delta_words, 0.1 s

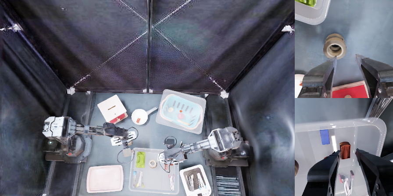R 169 1219 141, 23 97 -1, 97 -23 -7, 26. L -133 1181 264, -1 100 0, -94 -1 -33, 34. Camera 1250, 1 90 44, 100 -1 0

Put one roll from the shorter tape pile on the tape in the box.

R left 15 up 61 away 2 tipleft 2 close 1 L left 1 down 20 near 2 tipaway 0 open 1
